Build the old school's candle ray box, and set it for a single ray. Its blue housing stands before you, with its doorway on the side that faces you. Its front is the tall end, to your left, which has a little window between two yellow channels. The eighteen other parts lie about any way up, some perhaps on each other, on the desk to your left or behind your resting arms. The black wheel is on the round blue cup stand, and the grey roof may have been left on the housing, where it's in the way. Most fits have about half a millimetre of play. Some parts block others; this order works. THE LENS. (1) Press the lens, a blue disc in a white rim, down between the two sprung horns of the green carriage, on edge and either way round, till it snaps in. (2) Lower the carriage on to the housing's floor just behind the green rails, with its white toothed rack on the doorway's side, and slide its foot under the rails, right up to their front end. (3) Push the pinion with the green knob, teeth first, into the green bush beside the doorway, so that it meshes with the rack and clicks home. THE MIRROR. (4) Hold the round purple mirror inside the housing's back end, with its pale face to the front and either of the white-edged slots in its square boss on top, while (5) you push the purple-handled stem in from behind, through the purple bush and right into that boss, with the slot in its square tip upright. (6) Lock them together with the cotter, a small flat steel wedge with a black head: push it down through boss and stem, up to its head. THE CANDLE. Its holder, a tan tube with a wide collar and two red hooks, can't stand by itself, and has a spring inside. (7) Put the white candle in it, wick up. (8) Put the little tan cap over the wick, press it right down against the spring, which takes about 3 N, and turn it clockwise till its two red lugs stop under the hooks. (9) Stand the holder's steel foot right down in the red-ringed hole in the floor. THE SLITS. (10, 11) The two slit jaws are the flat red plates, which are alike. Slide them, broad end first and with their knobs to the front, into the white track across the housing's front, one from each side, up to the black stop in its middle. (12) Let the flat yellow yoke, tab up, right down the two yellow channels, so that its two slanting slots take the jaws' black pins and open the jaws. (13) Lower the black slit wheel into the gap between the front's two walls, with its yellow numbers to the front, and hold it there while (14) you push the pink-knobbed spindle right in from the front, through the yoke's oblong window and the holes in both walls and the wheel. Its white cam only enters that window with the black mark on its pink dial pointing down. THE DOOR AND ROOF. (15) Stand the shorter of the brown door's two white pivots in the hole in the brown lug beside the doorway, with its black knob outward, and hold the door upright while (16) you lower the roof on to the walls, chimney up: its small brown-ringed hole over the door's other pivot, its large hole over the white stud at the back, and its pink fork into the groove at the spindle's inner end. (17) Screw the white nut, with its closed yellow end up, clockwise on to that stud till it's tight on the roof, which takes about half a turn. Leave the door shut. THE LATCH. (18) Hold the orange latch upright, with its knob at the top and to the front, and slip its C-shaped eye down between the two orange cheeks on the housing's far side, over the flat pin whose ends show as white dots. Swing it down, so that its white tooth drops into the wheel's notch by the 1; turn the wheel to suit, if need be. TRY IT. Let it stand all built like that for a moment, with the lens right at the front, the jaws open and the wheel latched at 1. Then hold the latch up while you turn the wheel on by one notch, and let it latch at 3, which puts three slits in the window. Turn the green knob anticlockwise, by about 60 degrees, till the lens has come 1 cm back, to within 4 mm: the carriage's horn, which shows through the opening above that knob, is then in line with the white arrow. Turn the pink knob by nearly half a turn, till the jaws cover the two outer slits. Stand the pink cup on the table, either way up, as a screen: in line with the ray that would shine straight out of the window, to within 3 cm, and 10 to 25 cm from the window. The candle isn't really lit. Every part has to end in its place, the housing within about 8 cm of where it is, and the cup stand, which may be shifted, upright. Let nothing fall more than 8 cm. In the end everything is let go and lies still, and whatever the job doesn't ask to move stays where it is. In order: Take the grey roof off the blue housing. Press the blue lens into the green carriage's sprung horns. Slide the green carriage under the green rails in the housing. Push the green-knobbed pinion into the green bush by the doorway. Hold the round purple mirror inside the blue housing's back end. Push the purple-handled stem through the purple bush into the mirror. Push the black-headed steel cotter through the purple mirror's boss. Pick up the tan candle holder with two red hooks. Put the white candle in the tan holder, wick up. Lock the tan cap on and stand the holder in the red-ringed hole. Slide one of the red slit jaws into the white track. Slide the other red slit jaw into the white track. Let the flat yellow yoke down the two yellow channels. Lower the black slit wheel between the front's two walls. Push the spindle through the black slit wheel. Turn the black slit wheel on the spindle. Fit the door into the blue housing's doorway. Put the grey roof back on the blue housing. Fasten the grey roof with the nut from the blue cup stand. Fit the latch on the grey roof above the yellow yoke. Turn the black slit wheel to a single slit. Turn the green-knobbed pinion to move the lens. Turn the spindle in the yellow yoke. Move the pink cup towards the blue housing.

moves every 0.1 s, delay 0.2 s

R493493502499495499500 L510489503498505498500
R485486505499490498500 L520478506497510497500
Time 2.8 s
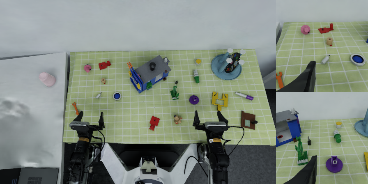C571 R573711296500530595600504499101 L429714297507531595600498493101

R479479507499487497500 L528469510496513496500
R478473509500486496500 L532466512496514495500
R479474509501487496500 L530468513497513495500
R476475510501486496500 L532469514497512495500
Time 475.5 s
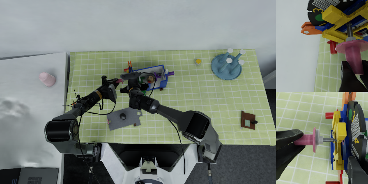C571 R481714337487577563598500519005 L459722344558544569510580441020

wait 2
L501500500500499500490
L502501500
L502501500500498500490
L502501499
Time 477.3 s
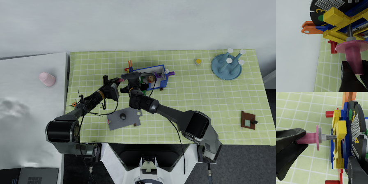C571 R482715337488577563598501518005 L460722345554544572512580441020

L509500498501503500490
L509500497501504500490
L509499497501504500490
L509499497500503499490
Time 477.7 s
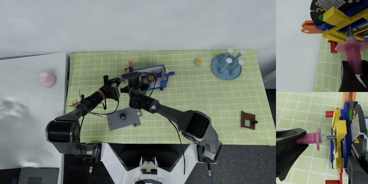C571 R482715338488577563598501518005 L461723345553545572513580441019

L509500497500503499490
L507500498
L502500498
L500500498
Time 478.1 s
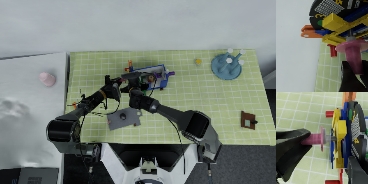C571 R482715338488577563598501518005 L463722345555544571512580441019

L500500498
hold
hold
hold
hold
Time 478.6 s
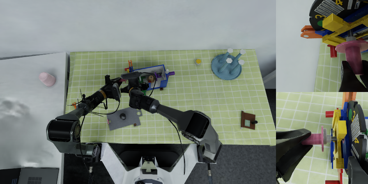C571 R482715338488577563598500518005 L463722345555544571512580441019

hold
L497501499
L494501499
L492502499500500501490
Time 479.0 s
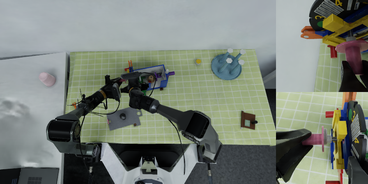C571 R482715338488577563598500518005 L463722345555544571512580441019

L490502500
L491502500
L493502500
L495502501
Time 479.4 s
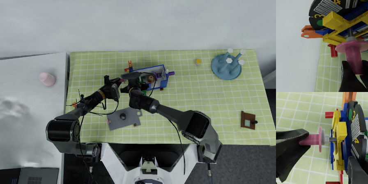C571 R482715337488577563598500519005 L462722345557543570511580442019

L496502501
L495502502
L496502501
L496502501
L496502501
L497501502
L498501501
L498501501
L497501501
L498501501
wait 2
